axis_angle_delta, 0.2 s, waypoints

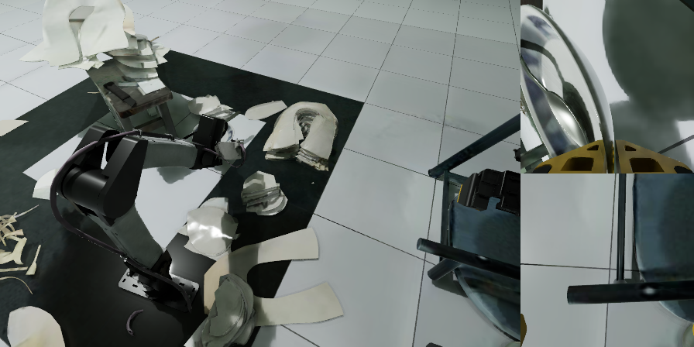R 259 -330 299, 46 -5 -89, -10 -99 0, 93. L 419 342 91, 70 32 -64, -59 -23 -77, 3. Camera -116 -7 701, 61 21 -77, 32 -95 -1

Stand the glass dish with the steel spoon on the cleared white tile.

right position: 0.0 0.0 0.0; rotation: 0.92 -0.05 -0.40 0.1; gripper: 9.3
left position: 3.3 3.7 -3.7; rotation: -0.14 0.21 -0.97 12.2; gripper: 0.0
